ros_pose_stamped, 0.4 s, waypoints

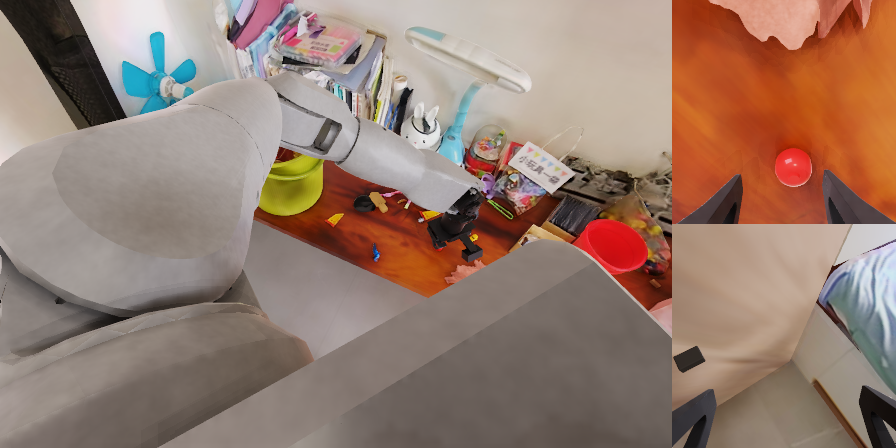R 601 -285 -113, 80 -6 -60, 2 -99 13, 89. L 531 329 33, 1 -4 -100, -100 7 -1, 49. Base. Head 63 59. Camera 77 82 857, 23 46 -86, 89 -46 -1
right_pose: {position: {x: 0.6014, y: -0.2846, z: -0.1133}, orientation: {x: 0.893, y: 0.039, z: 0.446, w: 0.051}}
right_gripper: {position: 0.0893}
left_pose: {position: {x: 0.5314, y: 0.3292, z: 0.0334}, orientation: {x: 0.681, y: -0.732, z: 0.017, w: 0.009}}
left_gripper: {position: 0.0494}
base: {forward: 0.0000, left: 0.0000, turn_left: 0.000}
head: {pan: 1.092, tilt: 1.030}

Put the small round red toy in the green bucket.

right_pose: {position: {x: 0.6015, y: -0.2847, z: -0.1135}, orientation: {x: 0.892, y: 0.039, z: 0.446, w: 0.051}}
left_pose: {position: {x: 0.5305, y: 0.3313, z: 0.0239}, orientation: {x: 0.681, y: -0.732, z: 0.017, w: 0.010}}
left_gripper: {position: 0.0501}
